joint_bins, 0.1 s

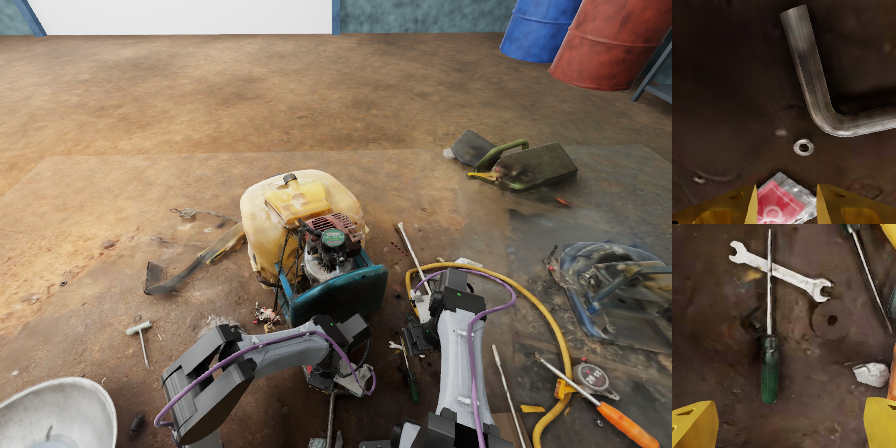R joints -22 70 57 -70 -3 -27, 199 -280 393, 14 1 -99, 9 -100 0, 58. L joints -57 104 64 -50 0 56, 171 -45 283, 0 1 -100, -92 39 0, 22. Camera -84 -48 1106, 70 -4 -72, -5 -100 1

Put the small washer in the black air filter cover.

128 128 128 128 128 128 160 128 129 127 130 128 128 63
